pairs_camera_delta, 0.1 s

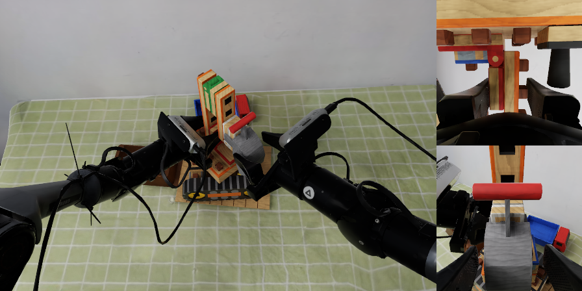R 63 5 561, -60 -40 69, 76 -57 32, 62. L -10 -39 658, 77 -44 46, -63 -63 45, 42. Camera 711, -5 -54 -84

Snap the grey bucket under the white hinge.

R: position x=-10 y=-8 z=+8 rotation rx=+0.0 ry=-0.2 rz=-0.3 grip=-1 | L: position x=+0 y=+0 z=+0 rotation rx=+0.0 ry=+0.1 rz=+0.0 grip=-11
